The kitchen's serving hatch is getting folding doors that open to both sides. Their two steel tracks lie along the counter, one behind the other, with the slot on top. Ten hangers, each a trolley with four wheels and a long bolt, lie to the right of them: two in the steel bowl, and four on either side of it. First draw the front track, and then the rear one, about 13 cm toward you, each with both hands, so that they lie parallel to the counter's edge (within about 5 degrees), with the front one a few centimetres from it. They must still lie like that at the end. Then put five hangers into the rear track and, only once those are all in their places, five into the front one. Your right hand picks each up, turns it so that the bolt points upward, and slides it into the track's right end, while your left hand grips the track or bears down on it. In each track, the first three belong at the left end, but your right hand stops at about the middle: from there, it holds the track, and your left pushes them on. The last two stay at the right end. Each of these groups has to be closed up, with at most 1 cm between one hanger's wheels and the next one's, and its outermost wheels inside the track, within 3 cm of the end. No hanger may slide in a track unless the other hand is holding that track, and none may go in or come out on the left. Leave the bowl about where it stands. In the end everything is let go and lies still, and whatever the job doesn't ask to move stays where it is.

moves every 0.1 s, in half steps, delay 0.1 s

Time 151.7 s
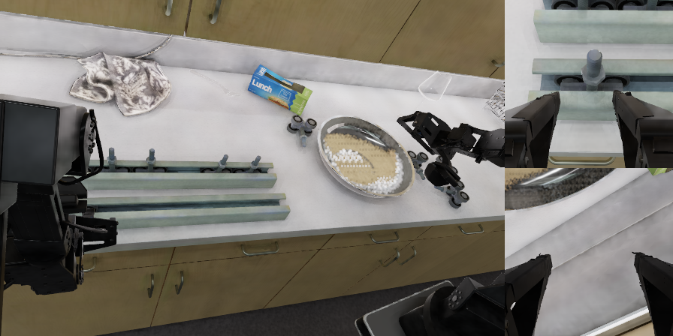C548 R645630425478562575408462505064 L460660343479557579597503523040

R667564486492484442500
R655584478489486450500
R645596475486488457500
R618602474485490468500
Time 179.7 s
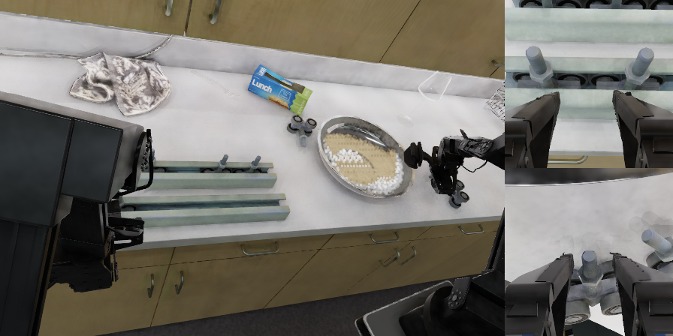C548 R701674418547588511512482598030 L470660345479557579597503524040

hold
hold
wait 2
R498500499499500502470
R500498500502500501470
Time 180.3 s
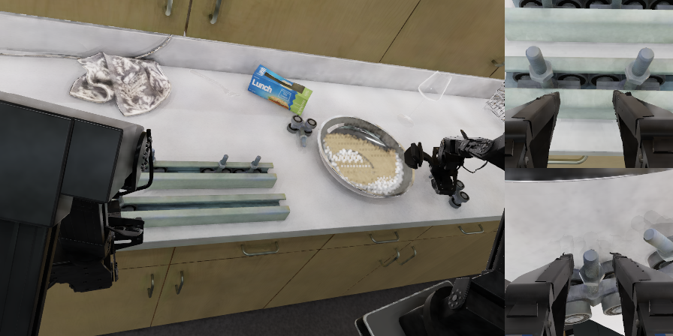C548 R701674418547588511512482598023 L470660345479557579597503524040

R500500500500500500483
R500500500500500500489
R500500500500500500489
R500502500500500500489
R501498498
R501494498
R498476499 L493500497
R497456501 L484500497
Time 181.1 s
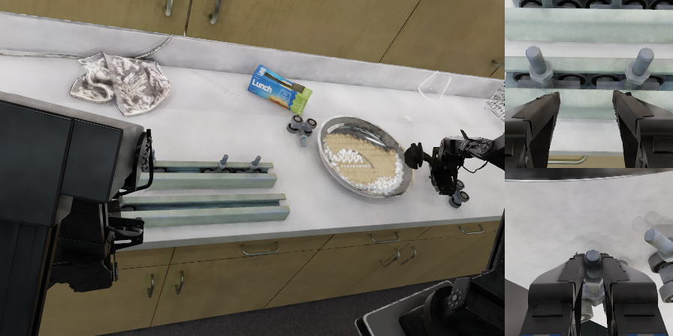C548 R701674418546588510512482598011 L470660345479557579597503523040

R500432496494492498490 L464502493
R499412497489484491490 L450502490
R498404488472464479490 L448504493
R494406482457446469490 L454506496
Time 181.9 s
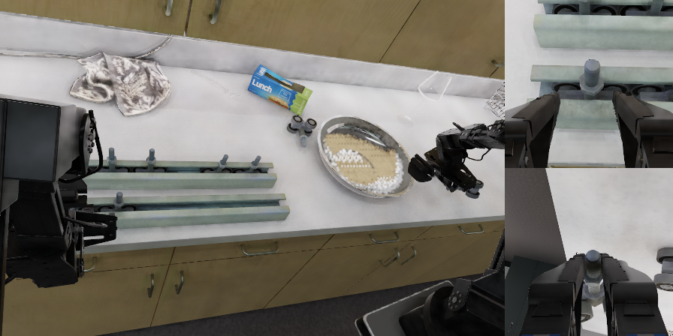C548 R698660408563577498467530590011 L459661346479557579597503524040

R472374504433414448490 L493532521
R467372512433414448490 L495538511
R454370517433416443490 L498540504
R445372522435416442490 L499540502
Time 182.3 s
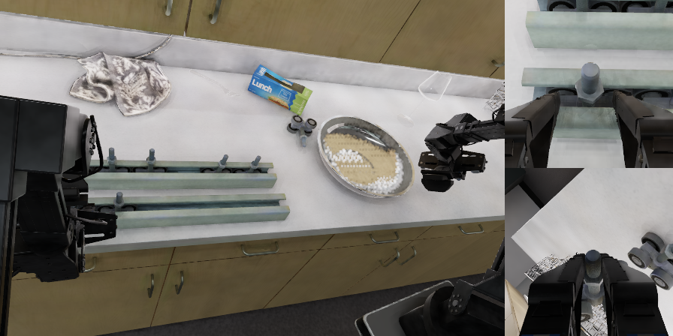C548 R692644407582557507446572543011 L459666349479557579597503523040

R432374523437416439490 L498538499
R421378527438414437490 L500540494
R407388526441416434490 L502538486494500498500
R394396525444416433490 L501534483493500497500
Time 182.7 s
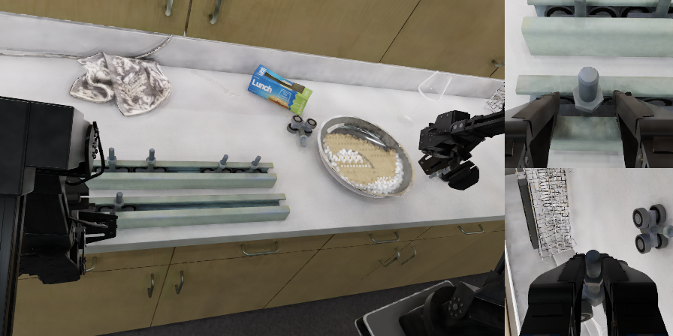C548 R680628410588536532467593484011 L458668352479553582597503523040

R377410520447414430490 L501532481491500496500
R368422514450414429490 L501532481491500496500
R353442503454414429490 L501532481491498496500
R342452494457412427490 L501530481491498496500
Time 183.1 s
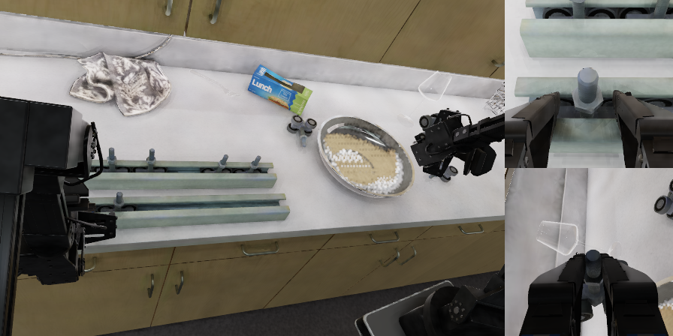C548 R659617413574521565522583449011 L458668352479553582597503522040

R332474481462412430490 L501530481491498496500
R328490471466412431490 L503532482491498496500
R330512456471412436490 L501532481491498496500
R332528446473414441490 L504532480491498496500
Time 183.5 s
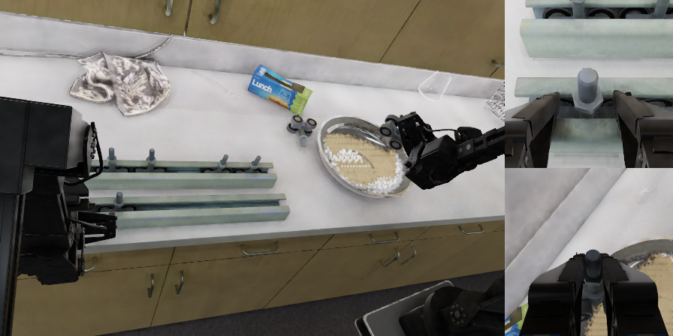C548 R631617409539518590576548457011 L458668352479553583597503522040

R343548436476418449490 L502532479488498497500
R352560429477422456490 L502532479491498496500
R368584422476428464490 L502532479488498497500
R382608420472432469490 L504532480490498498500
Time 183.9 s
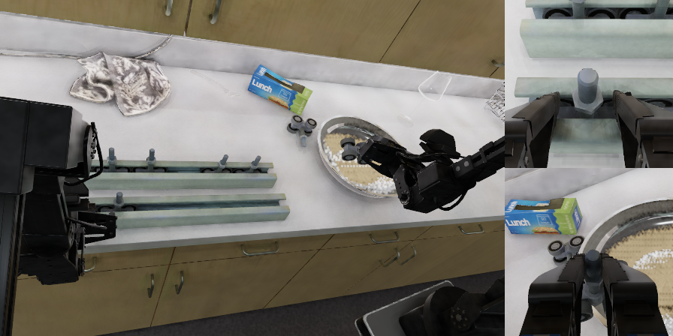C548 R605626398499527596599517496011 L458668352479553583597503522040

R407616428473446478490 L502532479491498496500
R428616435477458484490 L501532481491498496500
R452598454484474491490 L501530481491498496500
R466582468491486496490 L502532479491498496500
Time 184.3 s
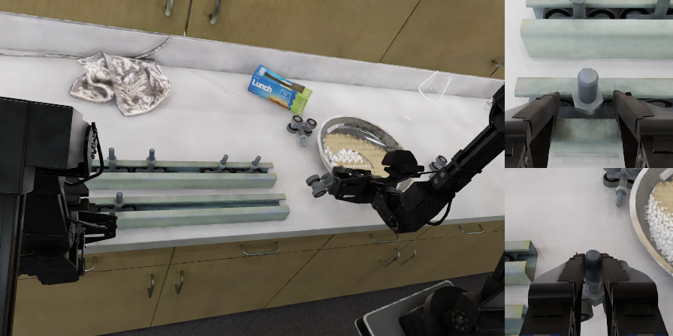C548 R590645387476543587597504524011 L458668352479553583597503522040

R478558486498494499490 L501530481491498496500
R482546492 L501530481491500496500
R487530495 L503530482491500496500
R492518494 L503530482491498496500
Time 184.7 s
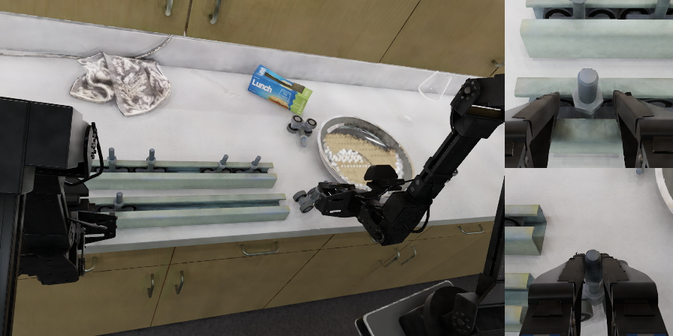C548 R586656384473546585596505528011 L458668352479552583597503522040

R494508493 L502532479488498497500
R494504493 L501532481490498498500
R496502494 L501532481491498496500
R496500494 L502532479488498497500
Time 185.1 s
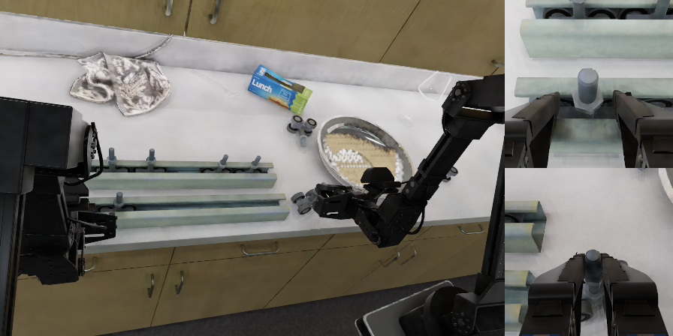C548 R586657384473546585596504528011 L458668352479553583597503522040

R494500493 L502532479490498498500
R496502494 L502532479491498496500
R498502495 L501532481491498496500
R500502496 L501530481491498496500
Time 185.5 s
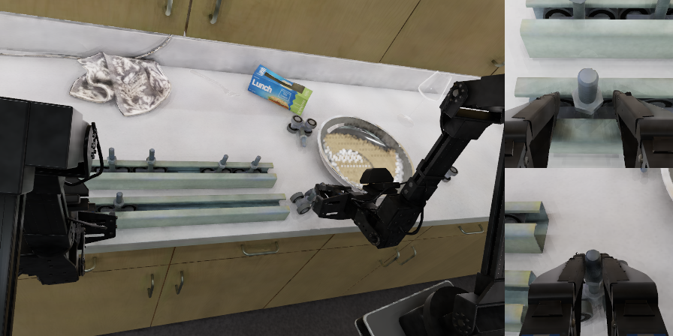C548 R585657384473545585596504529011 L458668352479552583597503522040

L504532480491500496500
L503530482491500496500
L501530481490498498500
R493500497 L501530481490498498500
R483500495 L502532479489498495500
R468500493 L502532479489498495500
R463500491498498499490 L501532481490498498500
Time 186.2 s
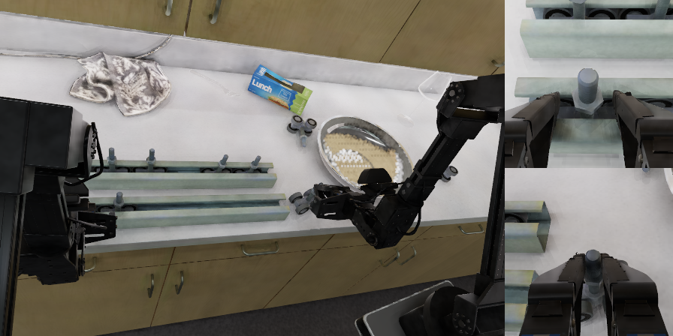C548 R584657384473545585596503529011 L458668352479552583597503522040

R465500492 L504532480490500498500
R470498494 L502532479488498497500
R481500503497504501490 L502532479491498496500
R487498514499506502490 L502534479488498497500
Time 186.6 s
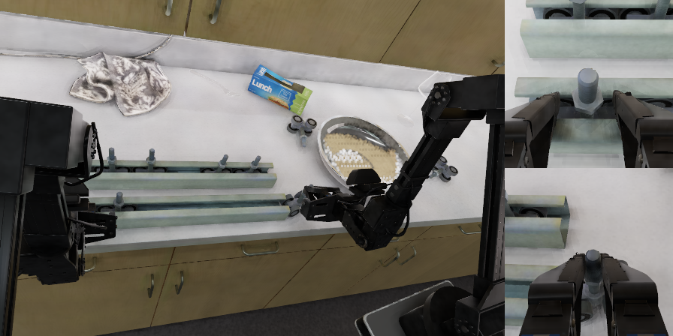C548 R578658382473547584596503529011 L458668352479553583597503522040

R489498517501508503490 L501532481490498498500
R482496516503510503490 L504532480491500496500
R474496506503516503490 L502532479490500498500
R472500499501522503490 L503530482491500496500
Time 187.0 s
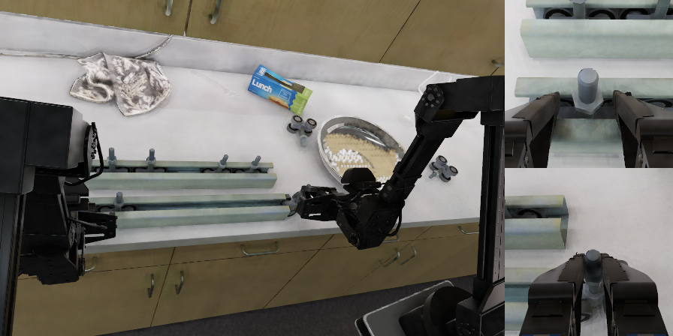C548 R577659382477548585597503524011 L458668352479552583597503522040

R466498499503526503490 L502532479490498498500
R460498496501528503490 L502532479489498495500
R457500495501522503490 L502532479491498496500
R456500497500518504490 L502532479488498497500
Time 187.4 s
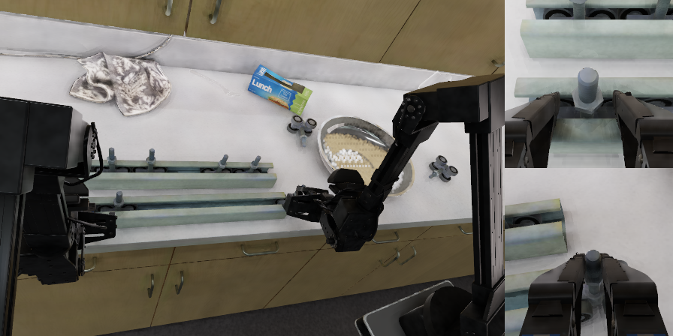C548 R573659381492547588600502508011 L458668352479552583597503522040

R460500496500508504490 L504532480488500497500
R468500498498500504490 L502532479488498497500
R471500496498490504490 L504532480490500498500
R474500494498482504490 L504532480490500498500
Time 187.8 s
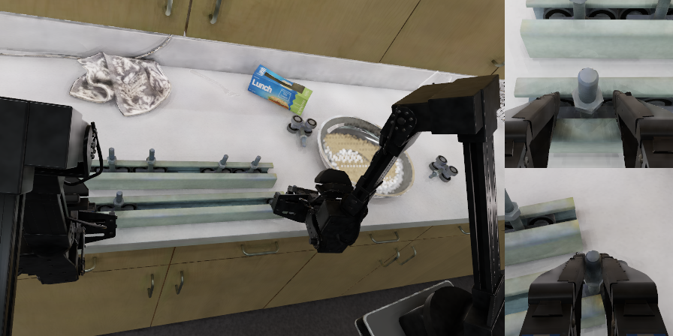C548 R568659380495546589600503504011 L458668352479553582597503523040

R471500486499490502490 L502534479490498498500
R476500479499502502490 L504532480490500498500
R476500479499508502490 L504530480490500498500
R474500480499510502490 L504530480491500496500
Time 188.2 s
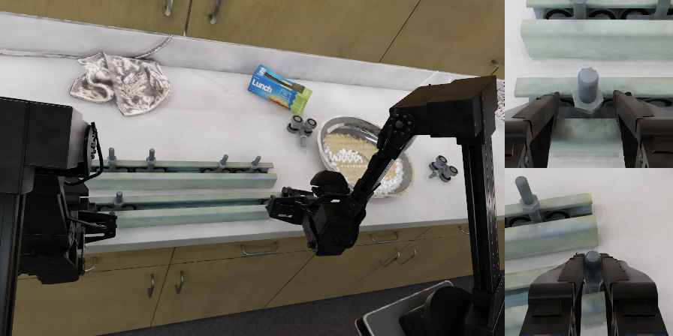C548 R565659378491546588600503508011 L458668352479553582597503523040

R481502490499506502490 L502532479491498496500
R484500496 L502532479491498496500
R492500499 L501530481491498496500
R494500500 L504532480488500497500
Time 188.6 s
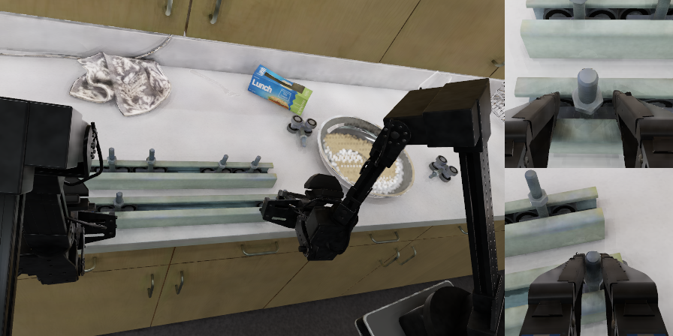C548 R562659376494546589600503505011 L458668352479552583597503522040

R493500501 L502532479490498498500
R495500502 L503534477488498497500
R496500500 L504532480489498495500
R495500502 L504532480491500496500
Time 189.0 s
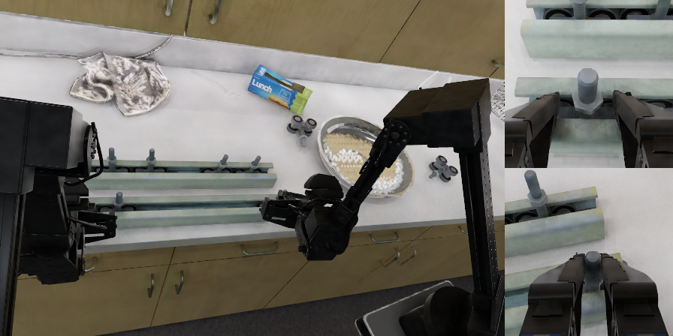C548 R562659376494546589600503505011 L458668352479552582597503523040

R494500500 L504532480491500496500
R493500501 L502532479490498498500
L502532479488498497500
L504532480491500496500
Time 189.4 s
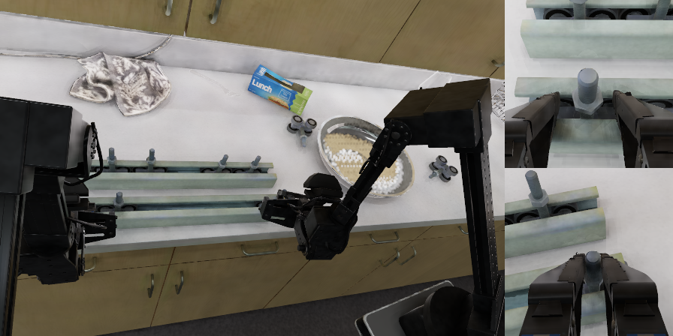C548 R562659376494546588600504504011 L458668352479552583597503523040

L503532477490500498500
L502532479490498498500
R494498500499500502490 L503532477488498497500
R488498497 L503532477488500497500
R468498493498502504490 L504532480488500497500
R451498488 L504532480490500498500
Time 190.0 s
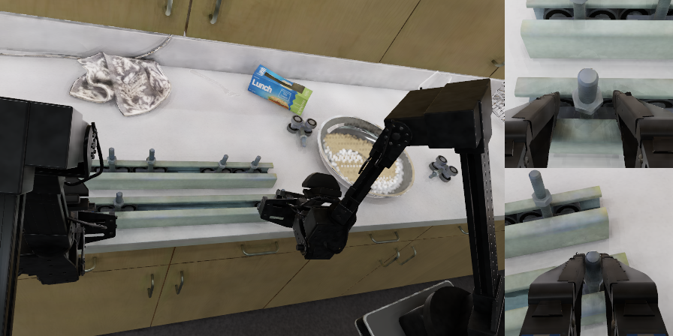C548 R561659376494547588600504504011 L458668352479552583597503523040

R428496485 L502532479491498496500
R421498482 L504532480491500496500
R416496482 L504530480490500498500
R416496482 L502532479488498497500
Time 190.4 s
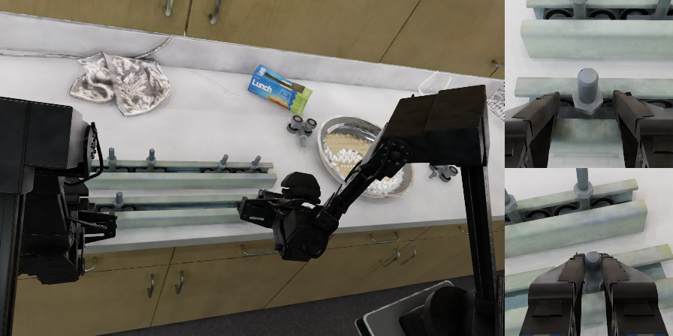C548 R549659373493547588600505505011 L458668352479552583597503523040

R418498483 L502532479488498497500
R421498486 L504532480490500498500
R425500488 L504532480491500496500
R423500487 L504532480491500496500
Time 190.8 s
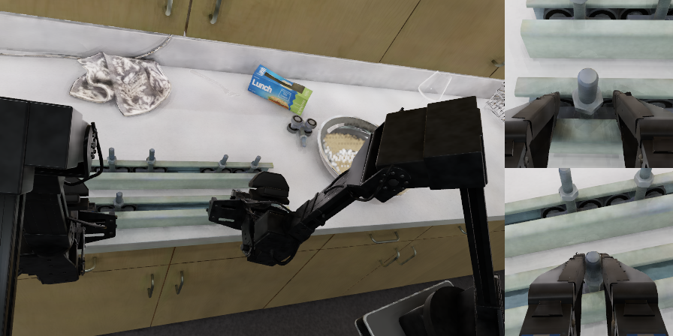C548 R533658369493547588600505506011 L458668352479553582597503523040

R425500488 L502530479491498496500
R427500489 L503530482491498496500
R437500491 L502532479490498498500
R447498493 L503532477490498498500
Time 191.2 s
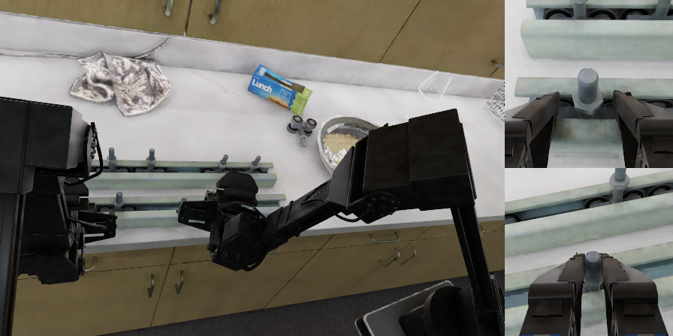C548 R520659366493547588600505505011 L458668352479552583597503523040

R462498497503504499490 L502530479490498498500
R474500500 L504532480491500496500
R486498503503502499523 L504532480491500496500
R494498504502502501523 L504532480488500497500
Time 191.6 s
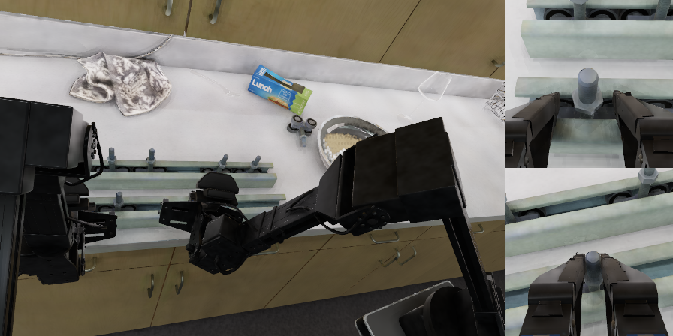C548 R513659364494547588600504504012 L458668352479552583597503523040

R498498504502502501519 L501530481490498498500
R502502505 L502532479488498497500
R503500497 L505532478488500497500
R505496487 L505532478488500497500
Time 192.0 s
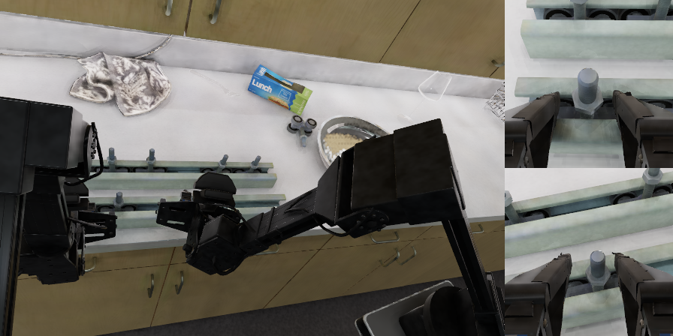C548 R513658364494547588600505504033 L458668352479552583597503523040

R515494476498500499500 L503520477488500497500
R527490468 L505510478488500497500
R562488492498494499500 L503490477490500498500
R591492515496490498500 L504468480493500497500
